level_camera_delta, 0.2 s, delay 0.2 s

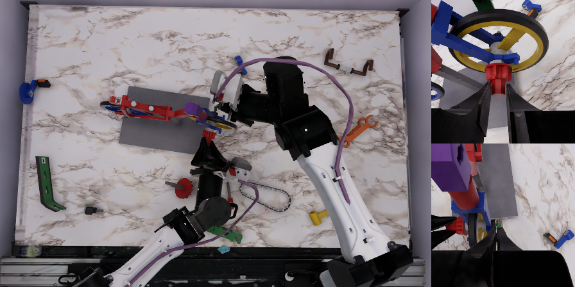R 21 667 144, -81 54 24, 25 -5 97, 5. L -10 737 63, 14 18 97, 85 49 -21, 15. Camera 853, 1 100 8, 100 -1 0

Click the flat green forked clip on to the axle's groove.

R498508498499500499495 L500500500500500500485
